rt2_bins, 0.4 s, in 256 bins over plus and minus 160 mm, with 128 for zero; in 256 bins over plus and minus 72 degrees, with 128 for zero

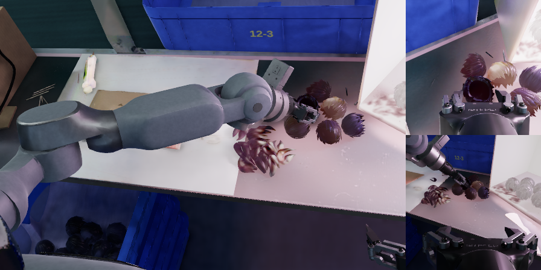R 299 -336 154, 78 24 -58, 28 -96 -1, 102. L 631 -186 29, 51 -39 -77, -61 -79 0, 65. Camera -5 -186 858, 54 25 -81, 15 -97 -20

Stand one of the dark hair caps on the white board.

0 128 128 128 128 128 128 0 125 129 139 128 128 128 193
